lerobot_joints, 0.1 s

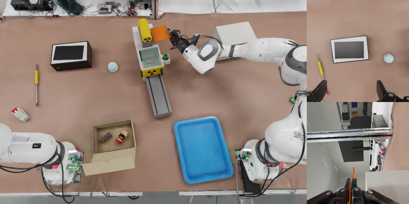R joints -25 81 67 -96 150 140 -135, 702 -66 176, 78 63 3, 1 4 -100, 3. L joints -1 2 -2 -90 2 97 -3, 591 510 461, 6 2 -100, 0 -100 -2, 84. Camera -86 18 1053, 35 1 -94, -1 -100 -1
{"right_j1.pos": -25.0, "right_j2.pos": 80.6, "right_j3.pos": 66.9, "right_j4.pos": -96.2, "right_j5.pos": 150.2, "right_j6.pos": 140.3, "right_j7.pos": -135.0, "right_grip.pos": 4, "left_j1.pos": -1.1, "left_j2.pos": 2.4, "left_j3.pos": -2.3, "left_j4.pos": -89.9, "left_j5.pos": 1.5, "left_j6.pos": 96.8, "left_j7.pos": -2.5, "left_grip.pos": 100}

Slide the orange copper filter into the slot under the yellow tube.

{"right_j1.pos": -24.5, "right_j2.pos": 80.5, "right_j3.pos": 66.9, "right_j4.pos": -95.8, "right_j5.pos": 150.2, "right_j6.pos": 140.2, "right_j7.pos": -134.7, "right_grip.pos": 0, "left_j1.pos": -1.1, "left_j2.pos": 2.4, "left_j3.pos": -2.3, "left_j4.pos": -89.9, "left_j5.pos": 1.5, "left_j6.pos": 96.8, "left_j7.pos": -2.5, "left_grip.pos": 100}
